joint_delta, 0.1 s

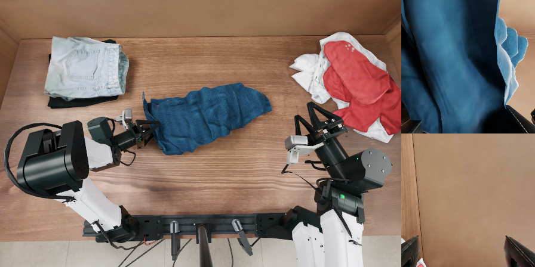R joints -23 40 17 19 -45 -88, 286 -247 265, 93 36 -5, 8 -7 99, 66. L joints 15 116 29 43 70 -45, 332 179 53, 49 -84 -24, 9 -23 97, 54. Camera 62 27 790, 31 -1 -95, -2 -100 0

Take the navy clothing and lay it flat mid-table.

R497502500499491498501 L500496499485490502461
